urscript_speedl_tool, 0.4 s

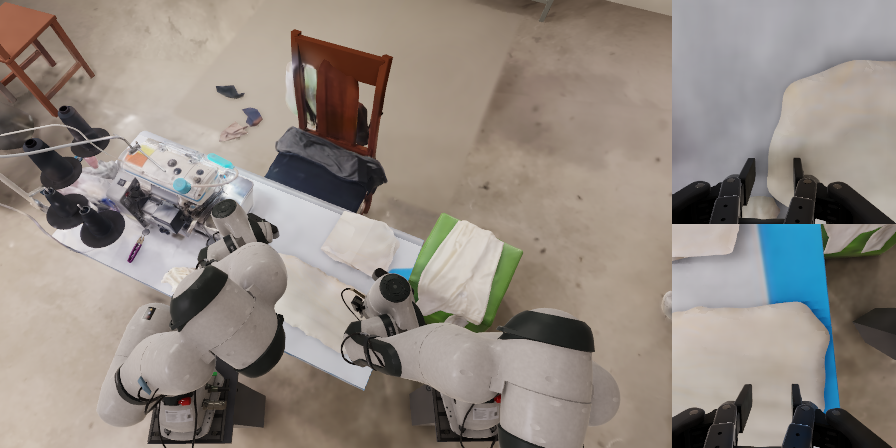R 76 1212 309, -10 99 6, 83 12 -54, 38. L -276 1267 499, 9 99 -7, 83 -12 -55, 38. Camera 1288, -2 89 46, 100 2 0

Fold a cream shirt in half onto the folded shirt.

speedl(in_tool([0.000, 0.000, 0.000, 0.00, 0.00, 0.00]), a=5) # right
rq_move(146) # right
speedl(in_tool([0.002, -0.002, 0.001, 0.00, 0.00, 0.00]), a=5) # left
rq_move(158) # left
